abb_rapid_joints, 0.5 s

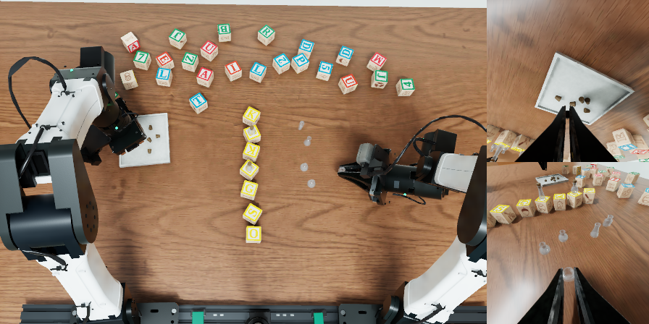R joints -16 111 44 -21 -66 -88, 301 -185 38, 28 86 -43, 95 -31 -1, 14. L joints 5 113 77 -53 10 -116, 363 260 51, 4 -16 -99, 85 52 -5, 7. Camera 20 42 877, 34 -1 -94, 0 -100 2
T_ROB_R: MoveAbsJ [-16.4,111.3,43.8,-21.0,-66.0,-88.3], vmax, fine, tool0;
T_ROB_R: g_MoveTo 14.3;
T_ROB_L: MoveAbsJ [4.6,113.0,77.4,-53.3,9.9,-115.8], vmax, fine, tool0;
T_ROB_L: g_MoveTo 7.0;

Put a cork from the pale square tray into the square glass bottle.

T_ROB_R: MoveAbsJ [-13.4,104.4,42.5,-24.2,-65.8,-85.9], vmax, fine, tool0;
T_ROB_R: g_MoveTo 9.5;
T_ROB_L: MoveAbsJ [-9.5,107.7,76.4,-59.0,-6.7,-87.9], vmax, fine, tool0;
T_ROB_L: g_MoveTo 3.2;
